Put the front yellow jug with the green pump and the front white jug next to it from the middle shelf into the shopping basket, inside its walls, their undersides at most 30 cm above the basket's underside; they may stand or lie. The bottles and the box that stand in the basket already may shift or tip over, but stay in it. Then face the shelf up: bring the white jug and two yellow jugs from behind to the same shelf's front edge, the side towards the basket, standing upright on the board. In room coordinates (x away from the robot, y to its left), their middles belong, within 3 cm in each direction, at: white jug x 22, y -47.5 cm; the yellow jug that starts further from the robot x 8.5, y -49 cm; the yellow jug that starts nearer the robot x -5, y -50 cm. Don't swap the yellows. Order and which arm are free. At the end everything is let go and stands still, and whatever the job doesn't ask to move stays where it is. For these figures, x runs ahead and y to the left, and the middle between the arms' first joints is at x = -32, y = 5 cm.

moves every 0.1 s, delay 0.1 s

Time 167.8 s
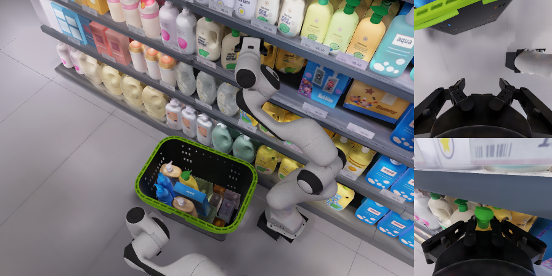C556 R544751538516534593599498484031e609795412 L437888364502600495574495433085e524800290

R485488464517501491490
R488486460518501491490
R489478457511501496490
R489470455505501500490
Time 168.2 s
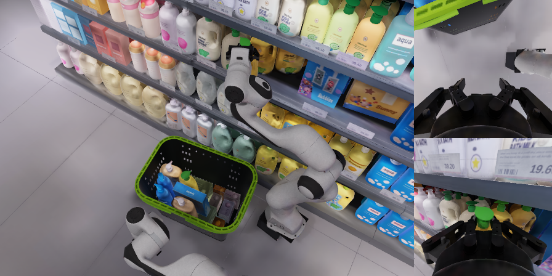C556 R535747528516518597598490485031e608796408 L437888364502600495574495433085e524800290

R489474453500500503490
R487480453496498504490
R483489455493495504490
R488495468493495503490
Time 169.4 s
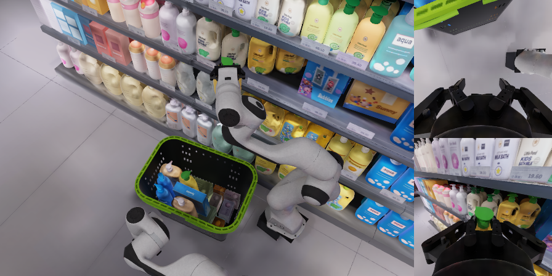C556 R516748499500528596600493502031e610798405 L437888364502600495574495433085e524800290

R502540479499497501490
R503542481500496501490
R502548482500496502490
R505542485499497502490
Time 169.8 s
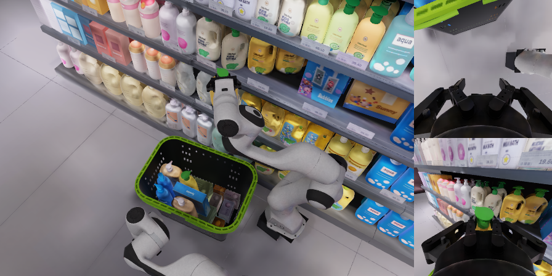C556 R513757495496529596599492506031e614799402 L437888364502600495574495433085e524800290

R506544484499497502490
R506544484499497502490
R505547482499497502490
R507539485499498502490
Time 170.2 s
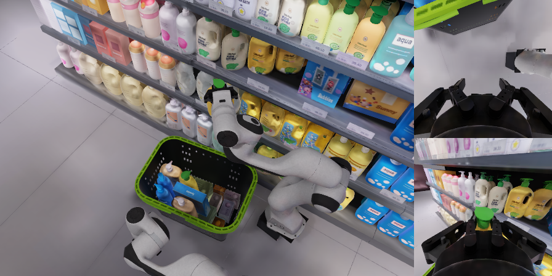C556 R509770491491530595599491512031e619802400 L437888364502600495574495433085e524800290

R507541484499498502490
R507542484500497502490
R506546483500497502490
R509538485500498502490
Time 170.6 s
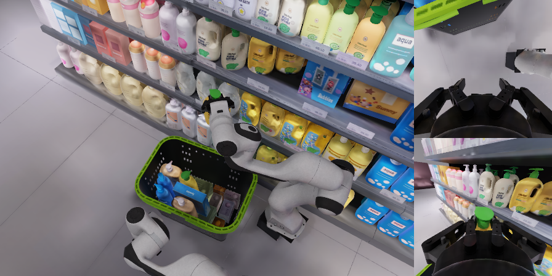C556 R506782488487531594598491516031e622803398 L437888364502600495574495433085e524800290

R510540484499498502490
R510540484500498502490
R509544484500498502490
R511536486
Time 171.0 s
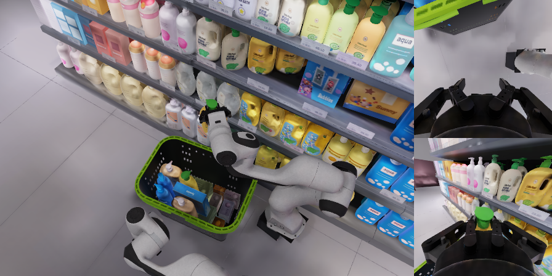C556 R502793484483531593597490521031e625805397 L437888364502600495574495433085e524800290

R512537486500499502490
R511538486500498502490
R510541485500498503490
R513533488
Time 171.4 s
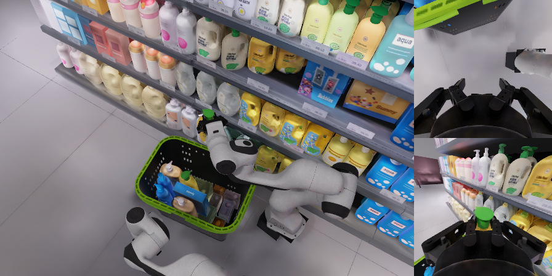C556 R499805480479533592596490526031e627806396 L437888364502600495574495433085e524800290

R514535488500500502490
R513535488501499502490
R512539488501499502490
R514530490501500503490
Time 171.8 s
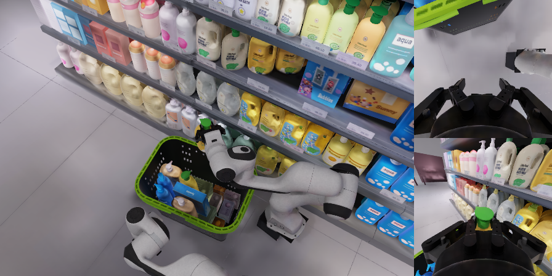C556 R496817477475534591595489530031e628807396 L437888364502600495574495433085e524800290

R516532492502501503490
R516533493502501503490
R516536493503501503490
R518528496504502503490
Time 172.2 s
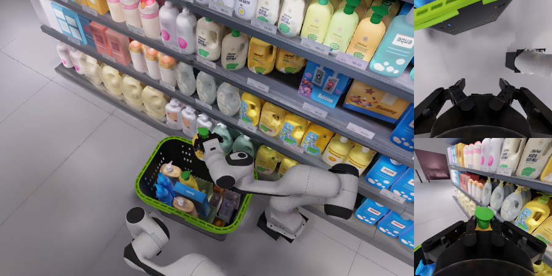C556 R494830473472536589594490534031e628807396 L437888364502600495574495433085e524800290

R518529498504502502490
R518530500504502502490
R518534501504503503490
R518526502504503503490
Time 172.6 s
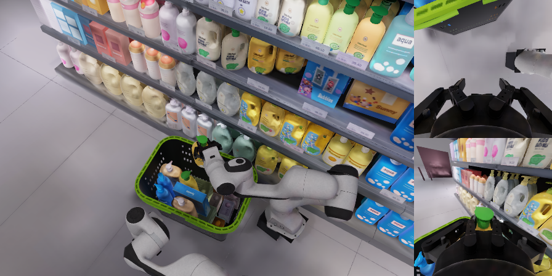C556 R493842471470537588593490536031e628808395 L437888364502600495574495433085e524800290

R518529504504504503490
R516530506505504503490
R515535508505505503490
R515528509504505502490
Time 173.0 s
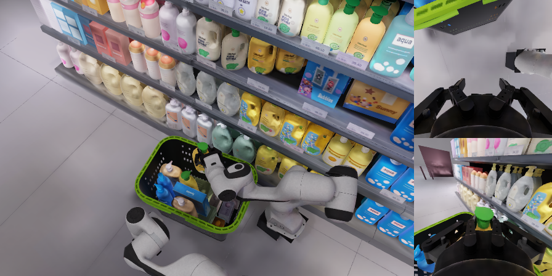C556 R494853469469536588592490537031e627808394 L437888364502600495574495433085e524800290

R514531510504505502490
R513531511504505502490
R512535511504505503490
R513527512504505502490
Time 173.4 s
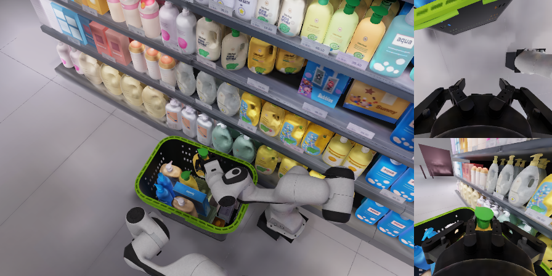C556 R494866469469536588592490537031e623807392 L437888364502600495574495433085e524800290

R513529512504505502490
R513530512504506502490
R512534512505506503490e478492502
R512526512505505503490
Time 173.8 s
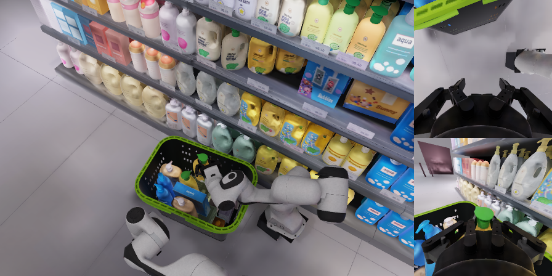C556 R493878468469537588592490537031e616804392 L437888364502600495574495433085e524800290

R512529513505505502490
R512530513505505502490
R512533513505506502490
R512525514505506503490
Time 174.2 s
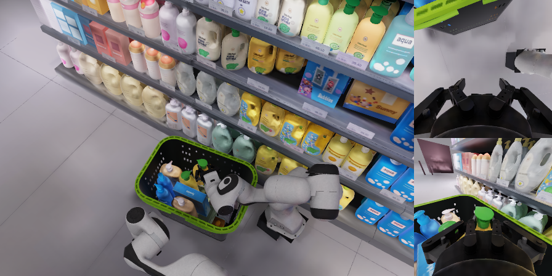C556 R493890468469538587592490537031e608802394 L437888364502600495574495433085e524800290

R511522513506506503490
R510517513507505503490
R508513513508505503490
R507509513508505503490e477492517
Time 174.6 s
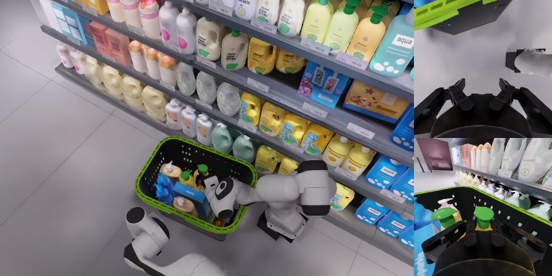C556 R494902467469539587592491537031e599799397 L437888364502600495574495433085e524800290

R506505513508505503490
R506500513507505503490
R506497513507505503490
R506495513508505504490
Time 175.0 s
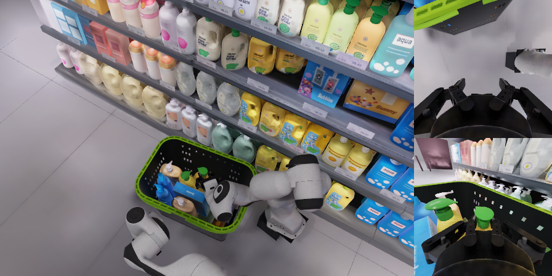C556 R493907467470540587593490537031e593798401 L437888364502600495574495433085e524800290

R508497512508504504490
R509500512507504504490
R510503511506504503490
R510504511505504503490
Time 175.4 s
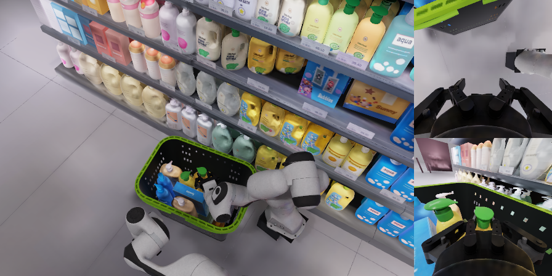C556 R492907467470537588593490536031e590797403 L437888364502600495574495433085e524800290

R511504510504504503490
R512504510503504503490
R513504509502504503490
R513504509502504503490
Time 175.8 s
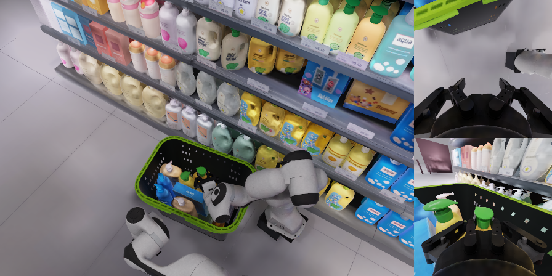C556 R491907467470535589593490536031e588797404 L437888364502600495574495433085e524800290

R513504509502504503490
R513504508502504502490
R512505507502503501490
R511505505
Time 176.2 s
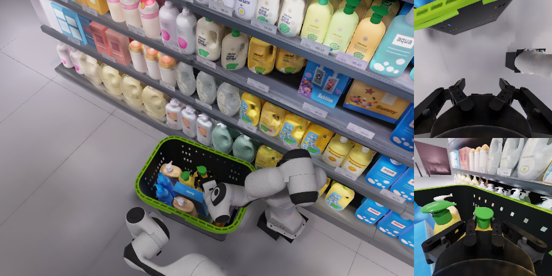C556 R492907469471533590594492533031e588796406 L437888364502600495574495433085e524800290

R509505503
R508505502
R508505501
R507505501
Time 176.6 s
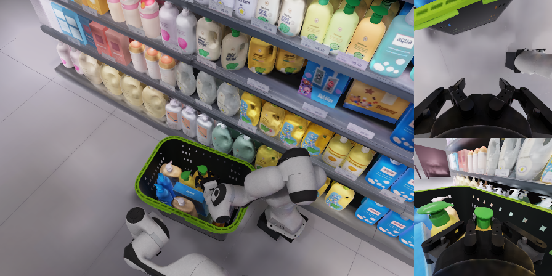C556 R493907469471532590594493533031e587796406 L437888364502600495574495433085e524800290

R507505501500500497540
R507505501500500497540
R507505501500500497540
R505503501500500498532
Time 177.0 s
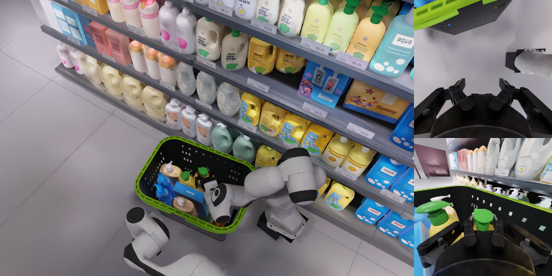C556 R494908470472532590594492532055e587796406 L437888364502600495574495433085e524800290

R501501500500500499519
R499499499500500499507
R498498499
R498498499
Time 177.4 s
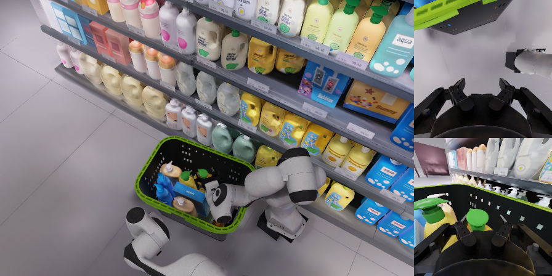C556 R495908470472532590594491532074e587796407 L437888364502600495574495433085e524800290

R498498499
R498498499
R498498499
R498498499
R499499499
R502496491
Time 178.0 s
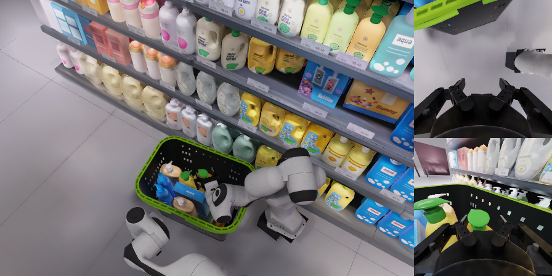C556 R495908470472532590594491533074e587796406 L437888364502600495574495433085e524800290

R505494483
R509489472
R511483465
R510459471502499502500
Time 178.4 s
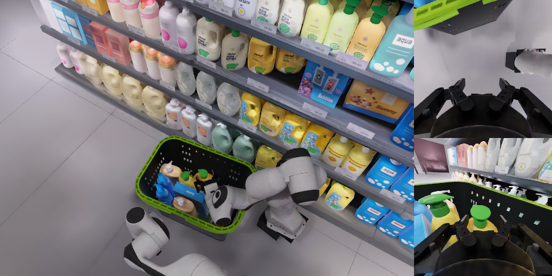C556 R496909463474536589594490532074e592797405 L437888364502600495574495433085e524800290

R510440479504499503500
R509421490504499504500
R509411497504499505500
R510408506504501505500
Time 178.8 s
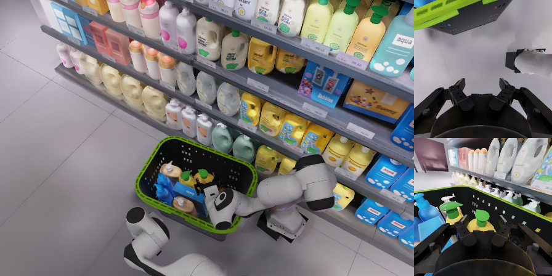C556 R496892457475535590594487531074e607799400 L437888364502600495574495433085e524800290

R512410512503502505500
R514415520503506505500
R514418526503509504500
R515423533504512504500
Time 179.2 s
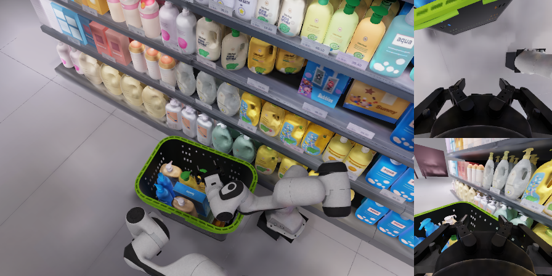C556 R498867463477532592595489527074e622804396 L437888364502600495574495433085e524800290

R514427537504514504500
R513430541504515503500
R513430543504515503500
R512429544505515503500
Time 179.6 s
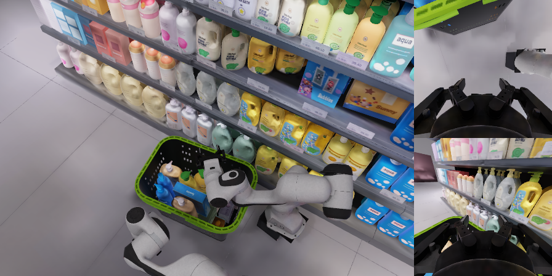C556 R501846474490528595599490514074e623805395 L437888364502600495574495433085e524800290

R511428543505515503500
R510427543506515503500
R507427543506515502500
R505429544506515502500
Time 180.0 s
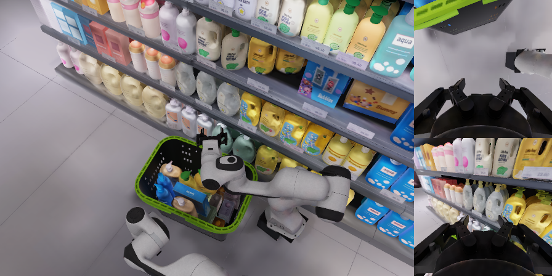C556 R505825487504524597600492498074e617804393 L437888364502600495574495433085e524800290

R502431545505515502500
R501431546505514501500
R500431547505514501500
R500430546505514501500
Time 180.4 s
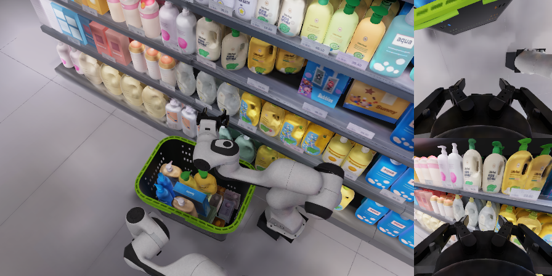C556 R508806500519520596598493482074e607801396 L437888364502600495574495433085e524800290

R500429546505515502500
R500428544506515502500
R499428543506514502500
R499429543506514502500
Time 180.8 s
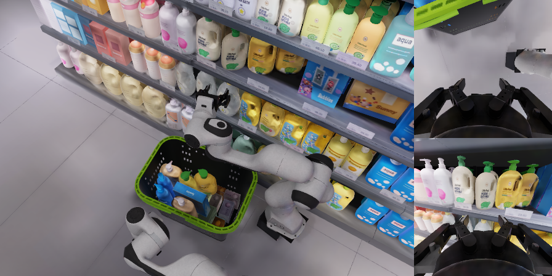C556 R511786514534516593594495467074e596797405 L437888364502600495574495433085e524800290

R500429544505513502500
R505433548505512502500
R509437552504510503500
R511451547503507503500
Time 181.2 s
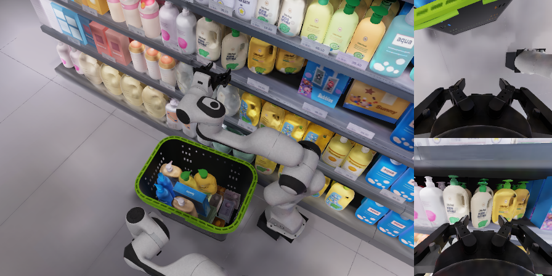C556 R514767528546511588589497454074e587794418 L437888364502600495574495433085e524800290

R510463538502504503500
R507473526502502502500
R505477515
R503479508503500500500
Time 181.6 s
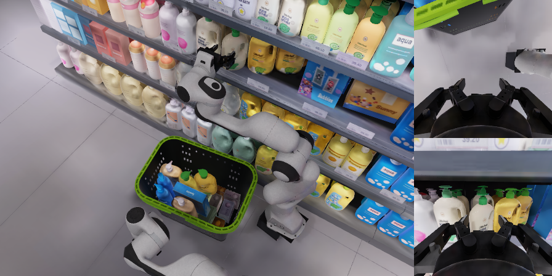C556 R518761540549513586587498450074e583793427 L437888364502600495574495433085e524800290

R502481504503500500500
R501483504503499500500
R501484505503499500500
R501485506504499500500
